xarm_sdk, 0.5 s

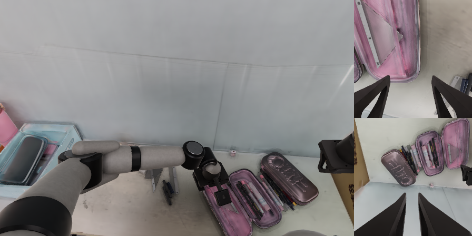R 289 -377 320, 20 1 -98, -1 100 1, 17. L 371 -113 69, 0 0 -100, -31 95 0, 61. Camera -4 -13 792, 71 2 -70, 1 -100 -2
right.set_servo_cartesian([289.2, -377.4, 320.0, 179.3, 11.5, -179.5])
right.set_gripper_position(164)
left.set_servo_cartesian([371.0, -113.2, 69.2, 179.8, 0.2, -162.2])
left.set_gripper_position(573)

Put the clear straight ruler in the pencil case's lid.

right.set_servo_cartesian([289.2, -377.3, 319.9, 179.3, 11.5, -179.4])
left.set_servo_cartesian([410.7, -48.4, 74.2, 180.3, -0.5, -167.6])
left.set_gripper_position(481)
